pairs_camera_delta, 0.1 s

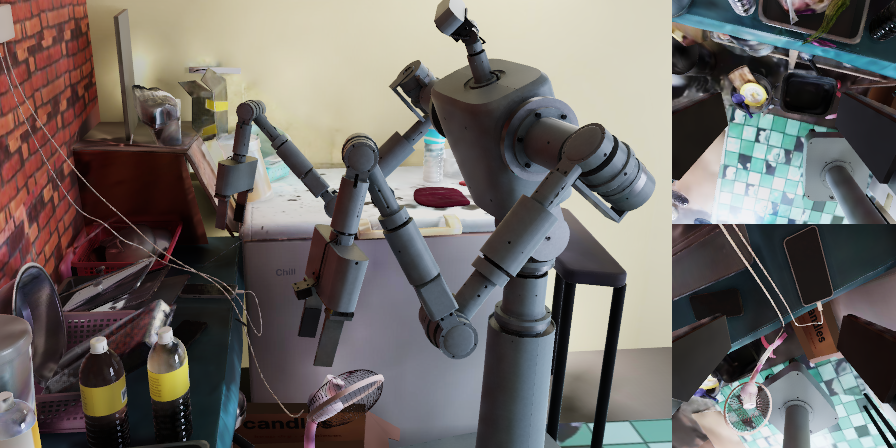R -293 -9 2004, -18 94 29, 39 -20 90, 88. L -32 189 1151, -22 94 26, -29 -32 90, 88. Base. Head -29 49. Camera 930, 0 -94 -34

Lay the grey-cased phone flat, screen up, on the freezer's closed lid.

R: position x=-38 y=+36 z=+47 rotation rx=+2.0 ry=-3.8 rz=-1.7 | L: position x=+0 y=+0 z=+0 rotation rx=-0.1 ry=+0.1 rz=+0.0 grip=-1 | base forward=+0 left=+0 turn_left=+0.0
